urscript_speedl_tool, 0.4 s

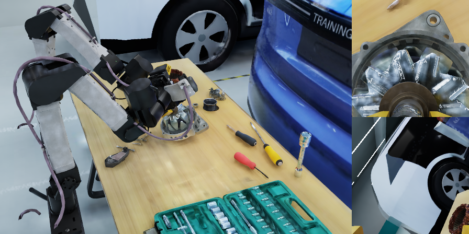R -6 485 1025, 37 -21 91, 52 86 -1, 59. L -23 645 1122, 78 61 14, -5 28 -96, 23. Camera 759, 0 52 86, 100 0 0

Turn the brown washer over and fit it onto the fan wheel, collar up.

speedl(in_tool([0.000, 0.000, 0.000, 0.00, 0.00, 0.00]), a=5) # right
rq_move(93) # right
speedl(in_tool([0.001, -0.002, 0.000, 0.01, 0.00, -0.01]), a=5) # left
rq_move(221) # left
